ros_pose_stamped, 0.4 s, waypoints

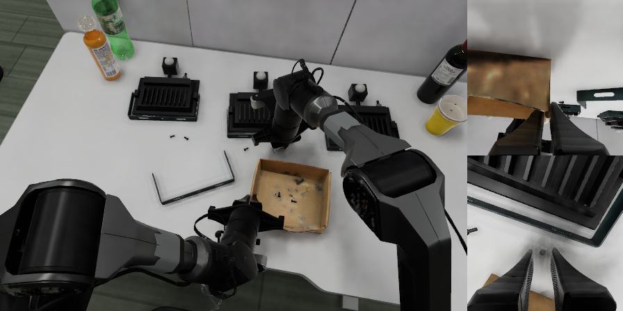R 404 -64 23, 2 1 -100, 50 -87 0, 18. L 240 -20 50, 73 -4 -68, -2 100 -8, 6. Camera 13 -28 705, 45 9 -89, 19 -98 0
right_pose: {position: {x: 0.4038, y: -0.0638, z: 0.0228}, orientation: {x: -0.966, y: -0.259, z: -0.010, w: 0.002}}
right_gripper: {position: 0.0179}
left_pose: {position: {x: 0.2405, y: -0.0198, z: 0.0503}, orientation: {x: -0.024, y: 0.917, z: -0.035, w: 0.398}}
left_gripper: {position: 0.0061}

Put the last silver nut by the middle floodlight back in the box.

right_pose: {position: {x: 0.4028, y: -0.0677, z: 0.0110}, orientation: {x: -0.966, y: -0.259, z: -0.004, w: 0.001}}
right_gripper: {position: 0.0172}
left_pose: {position: {x: 0.2405, y: -0.0197, z: 0.0503}, orientation: {x: -0.023, y: 0.916, z: -0.034, w: 0.399}}
left_gripper: {position: 0.0033}
